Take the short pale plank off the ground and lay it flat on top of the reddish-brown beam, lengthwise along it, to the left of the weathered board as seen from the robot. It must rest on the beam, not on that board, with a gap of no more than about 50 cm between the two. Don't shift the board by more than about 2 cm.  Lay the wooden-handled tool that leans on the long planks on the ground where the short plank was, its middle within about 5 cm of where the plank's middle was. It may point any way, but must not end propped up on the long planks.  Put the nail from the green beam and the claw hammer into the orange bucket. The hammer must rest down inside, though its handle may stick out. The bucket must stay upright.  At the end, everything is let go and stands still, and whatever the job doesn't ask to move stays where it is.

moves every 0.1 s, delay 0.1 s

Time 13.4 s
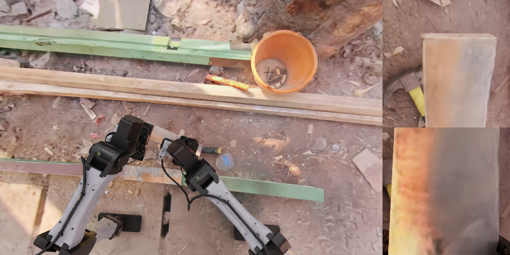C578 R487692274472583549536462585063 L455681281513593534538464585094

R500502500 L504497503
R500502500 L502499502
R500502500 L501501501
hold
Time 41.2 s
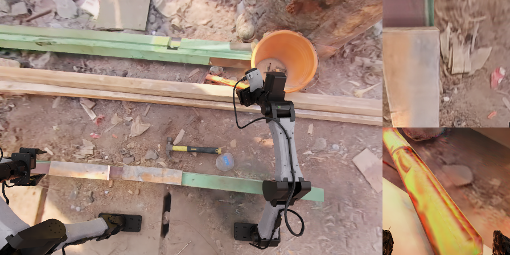C578 R554692334471574561591501542068 L354682257501598518508482598086

R497504510501503499500
R497504508501503499500
R499503505500503499500
R500503504500503499500
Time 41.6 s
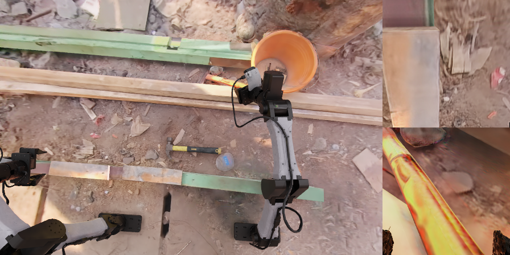C578 R553692336471573562591500542068 L354682257501598518508482598086

R501503504499503500500
R501503504499503500500
R501502503499503500500
R501501501499503499500
hold
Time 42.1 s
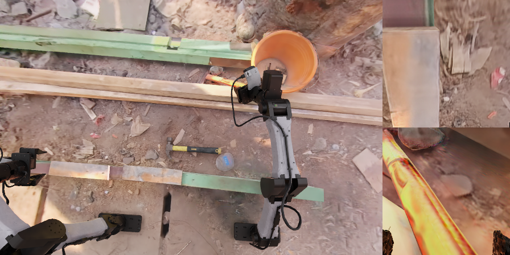C578 R553693337471572563591500541068 L354682257501598518508482598086

hold
hold
R501501498
R501500498
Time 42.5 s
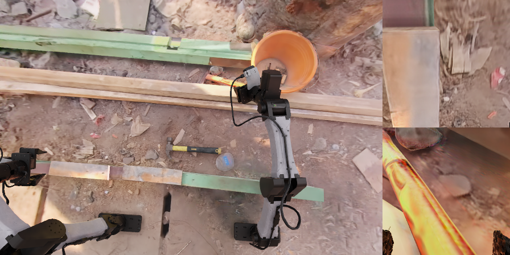C578 R553693337473573563592500540068 L354682257501598518508482598086

R501501498499500500495
R501501498499500500495
R501501498499500500494
R500500498500500500494
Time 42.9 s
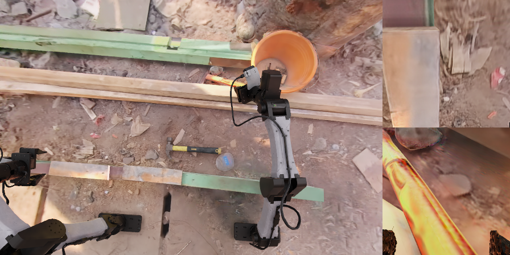C578 R553693337473573563592500539063 L354682257501598518508482598086

R501500499500500500494
R501500499500499500494
R500500499500499500494
R500500499500499500494
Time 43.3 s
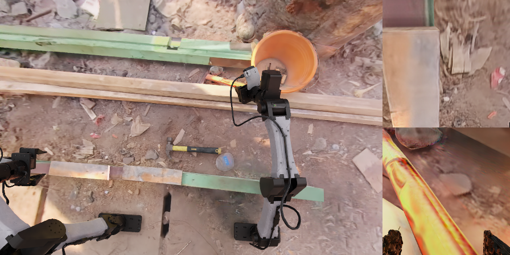C578 R553693337473573563592500539055 L354682257501598518508482598086

R501500499500500500494
R501500500500500500494
R500500499500499500494
R499499499500499501495
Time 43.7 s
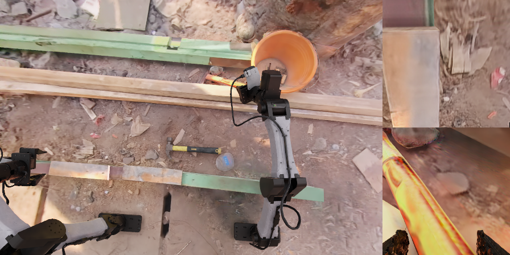C578 R553693337474573563592499538047 L354682257501598518508482598086

R498499499
R498499499
R498499499
R494494498501498501507
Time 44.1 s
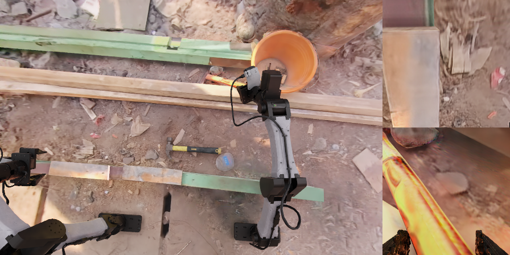C578 R553693337474573563592499539046 L354682257501598518508482598086

R490488498502497502500
R484483493502496501500
R477478489502494501500
R471476486502491501500
R466474483501488501500
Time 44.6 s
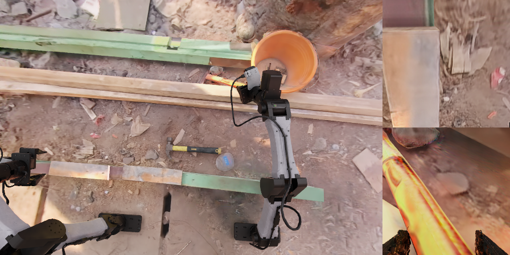C578 R553693337474573563592499539045 L354682257501598518508482598086

R463475483502486502500
R462475483502484502500
R463478487503483504500
R463481490504483504500
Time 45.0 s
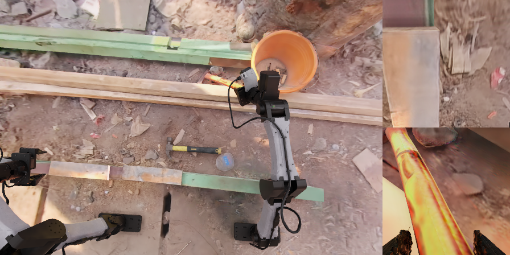C578 R549691334470574561589498546043 L354682257501598518508482598086

R464485495505483506500
R466488498505483506500
R468491501506485506500
R472493502505488505500
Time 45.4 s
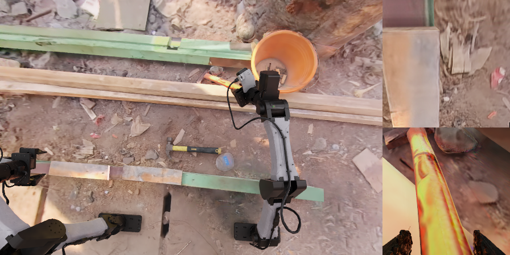C578 R545690333462571558583499556043 L354682257501598518508482598086

R477499505505490504514
R478501507505490504500
R479504509505490504494
R484505512506491504494
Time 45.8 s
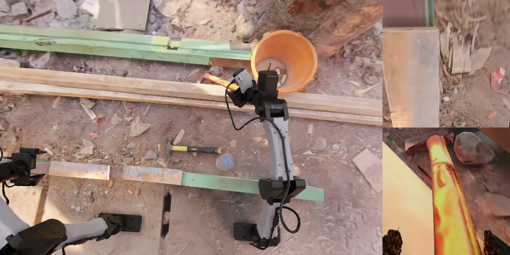C578 R541689333455569557579500562054 L354682257501598518508482598086

R485504510505493504494
R486503507503494503500
R489498507504496502494
R490497506504496502500
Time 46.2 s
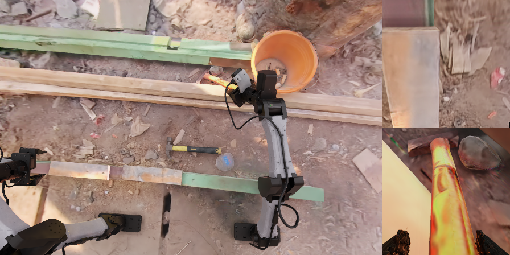C578 R540691334452568556576500565045 L354682257501598518508482598086

R490497505503497502500
R490498505503497502500
R491498505503497502500
R492498504502498501500
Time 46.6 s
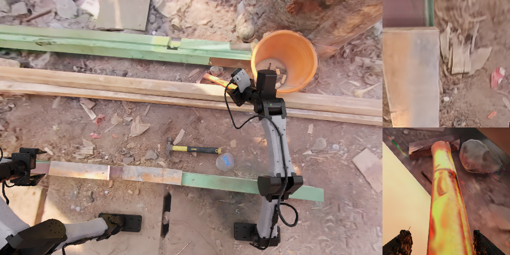C578 R539691335450567556575500566043 L354682257501598518508482598086

R494496503
R496496502
R499498500
hold
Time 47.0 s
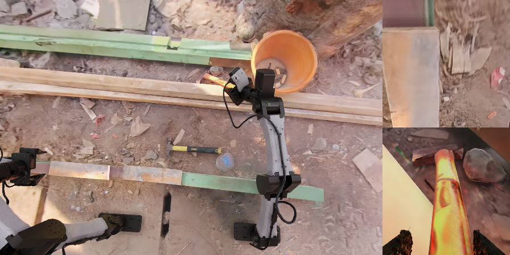C578 R537691336449565556574500568043 L354682257501598518508482598086

hold
hold
R501499500500501500460
R501499500500501500460
R500494496502500503470
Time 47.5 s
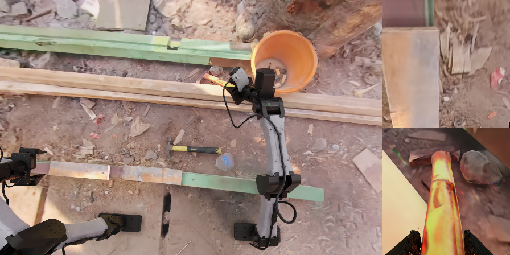C578 R538690337449565557574498567031 L354682257501598518508482598086

R500487495505500506470
R500479493508500509470
R501471491510500512490
R501464488511499515490
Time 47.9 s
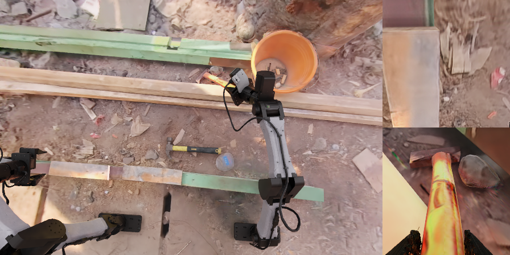C578 R538690337448560561574496567031 L354682257501598518508482598086

R501456486512498517490
R503451480513496518490
R504447476515495518490
R507446469516493518490
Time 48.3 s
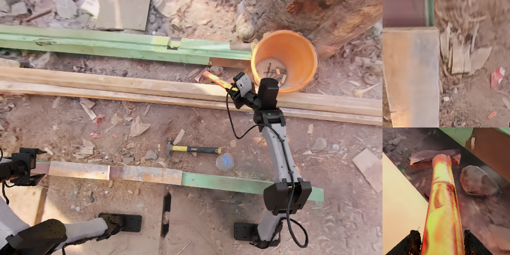C578 R538688334443549566575498566031 L354682257501598518508482598086

R509445465517492518490
R512448460517490516490
R517451457516489514490
R517451452515486512490
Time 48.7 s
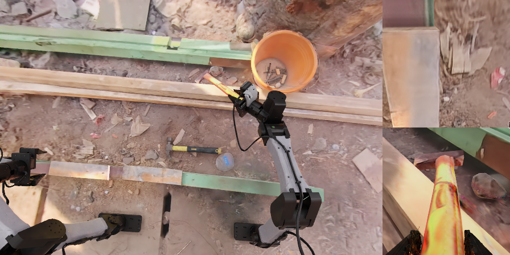C578 R541685325437537568574501568031 L354682257501598518508482598086

R516452445512482510490
R512457442511480508490
R511464443511479505490
R507469458511484503490
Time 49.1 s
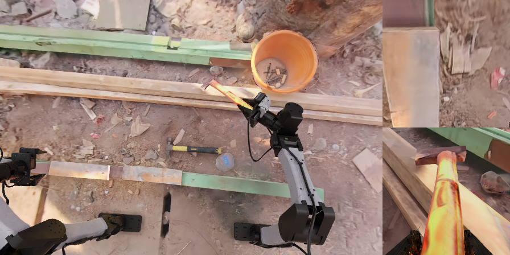C578 R547682312427529562566506575031 L354682257501598518508482598086

R512471460510487501490
R519472459511488500490
R522473456510488499490
R521474457509489500490
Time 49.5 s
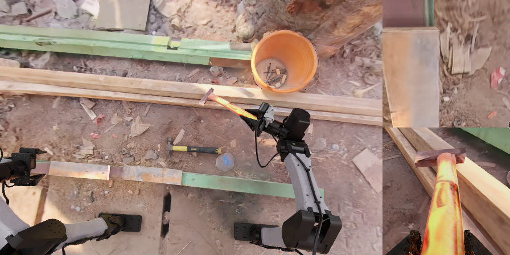C578 R550682302420527553556506582031 L354682257501598518508482598086

R516478461508490500490
R513478465508490501490
R512477468508490501490
R513474472509491501490
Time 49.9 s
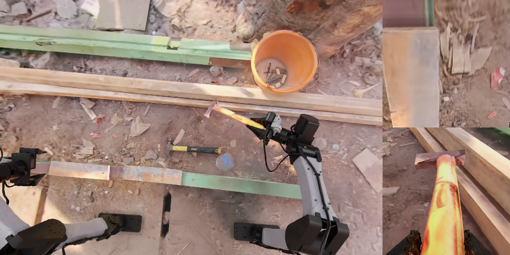C578 R555684293417530547551506586031 L354682257501598518508482598086

R514474476509492502490
R513480477507493503490
R513488478505493504490
R514493480503494505490
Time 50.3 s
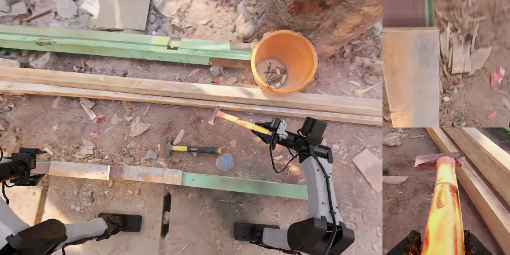C578 R559682288416532543545499589031 L354682257501598518508482598086

R517498481501494506490
R519498481500495506490
R523503484500496504490
R527509486499497503490
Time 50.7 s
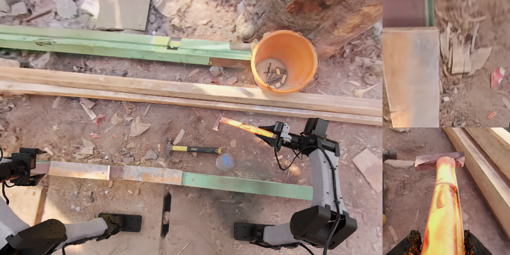C578 R564687285414535537539499592031 L354682257501598518508482598086

R524508488499498503490
R524513491498499502490
R524515493498499502490
R519508495498500503490
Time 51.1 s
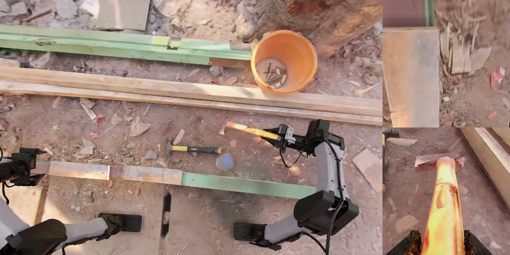C578 R572696284414538534535497593031 L354682257501598518508482598086

R516507498498501504490
R511506499497502505490
R508507504497503506490
R508510507497503507490
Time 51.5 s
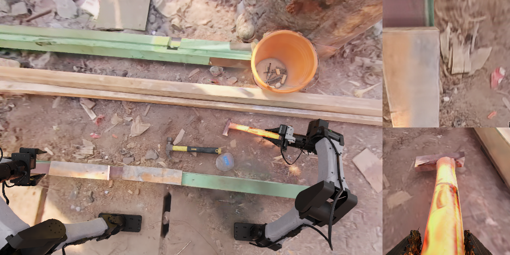C578 R576704285414541532533496594031 L354682257501598518508482598086

R508512508498503507490
R509513508499503506490
R508511505500503504490
R509513501500503502490
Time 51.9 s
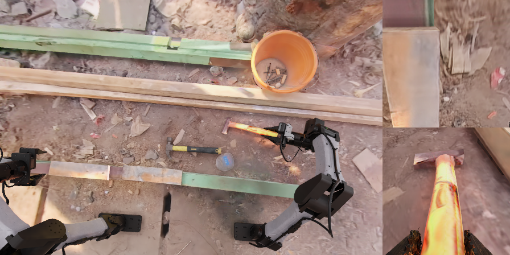C578 R577708288413537532534500594031 L354682257501598518508482598086

R509515499
R509517499
R509518498
R509519497
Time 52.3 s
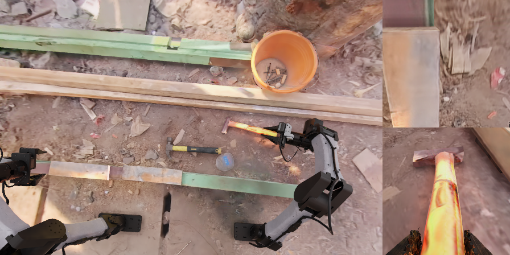C578 R577709289413536532534499594031 L354682257501598518508482598086

R509519496
R509521495
R509523494
R510523494
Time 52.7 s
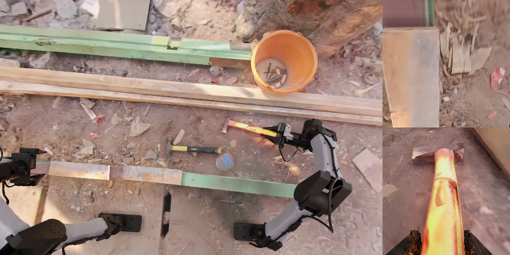C578 R577711289412535533535499594031 L354682257501598518508482598086

R509521494
R509520494498501498490
R509518494497501498490
R509518494497501498490
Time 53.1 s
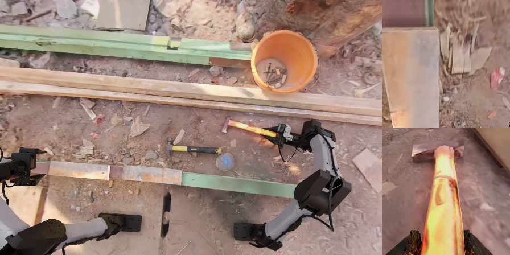C578 R578712289412534534535499594031 L354682257501598518508482598086

R509517494497501498526
R508516494497501498526
R508514494497501498523
R504505493496501500500
